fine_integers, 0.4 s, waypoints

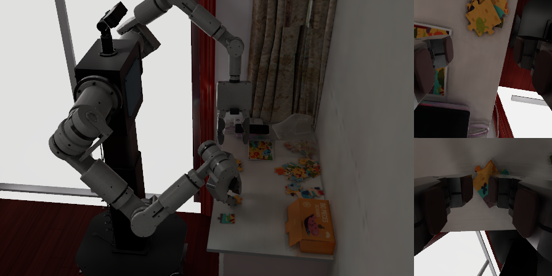R 506 -140 20, 21 45 -87, -37 -78 -50, 37. L 479 172 83, 3 -22 -97, -99 -13 0, 101. Camera 539 -1560 1284, -9 82 -56, 99 10 0
50575,-14038,2004,-25615,5786,-1431,3656,47879,17217,8303,22415,-19623,2508,10086

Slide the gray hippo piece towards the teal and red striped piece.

50720,-14790,1935,-25386,6457,-1578,3706,47873,17215,8289,22413,-19616,2472,10059
